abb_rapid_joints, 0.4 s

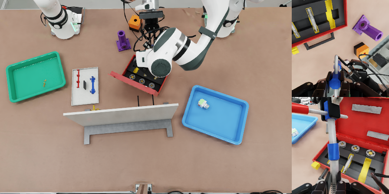R joints 122 28 -41 -119 -50 137 125, 210 62 140, 76 5 -65, 3 -100 -4, 16. L joints -42 28 -1 -92 -29 86 5, 299 65 224, -70 -5 -71, -45 -74 50, 21. Camera 850 35 1043, -33 -1 -94, 0 100 -1
T_ROB_R: MoveAbsJ [122.2,28.4,-41.3,-118.7,-49.9,137.3,124.7], vmax, fine, tool0;
T_ROB_R: g_MoveTo 15.8;
T_ROB_L: MoveAbsJ [-41.9,27.8,-1.5,-92.1,-29.4,86.0,5.2], vmax, fine, tool0;
T_ROB_L: g_MoveTo 21.1;

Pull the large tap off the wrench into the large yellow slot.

T_ROB_R: MoveAbsJ [119.8,25.8,-39.6,-119.5,-46.0,138.7,117.4], vmax, fine, tool0;
T_ROB_R: g_MoveTo 0.4;
T_ROB_L: MoveAbsJ [-41.4,28.7,-1.1,-89.1,-29.2,83.8,4.9], vmax, fine, tool0;
T_ROB_L: g_MoveTo 0.3;
